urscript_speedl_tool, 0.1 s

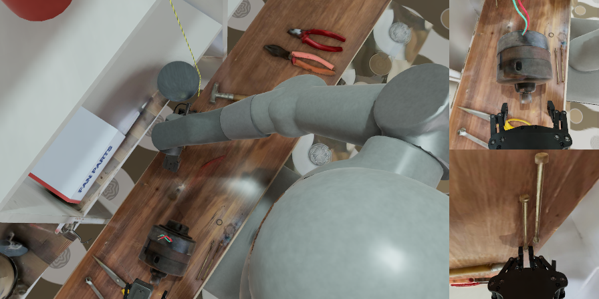R -80 1224 318, 15 90 41, -94 0 34, 9. L -186 1119 -158, 22 82 53, 93 0 -38, 70. Camera 1238, 0 98 17, 100 0 0

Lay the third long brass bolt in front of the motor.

speedl(in_tool([-0.006, -0.004, -0.005, -0.02, -0.02, 0.03]), a=5) # right
rq_move(255) # right
speedl(in_tool([0.000, 0.000, 0.000, 0.00, 0.00, 0.00]), a=5) # left
rq_move(0) # left
